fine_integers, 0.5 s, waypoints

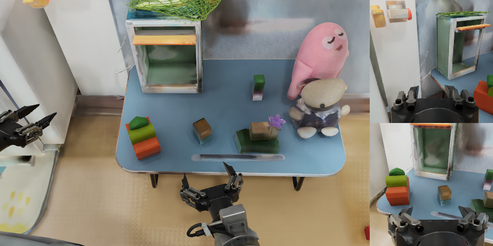R 395 -118 117, 80 40 -44, 45 -89 1, 92. L 448 282 175, 89 -26 -38, -29 -96 -2, 53. Camera 36 -192 870, 53 16 -84, 21 -98 -6
39466,-11830,11698,-24084,-5889,-15109,9187,44839,28227,17521,24672,-3854,16568,5289

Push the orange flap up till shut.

38863,-5406,11644,-23930,-6650,-14429,8536,48619,23134,18412,24040,-3662,17283,4346
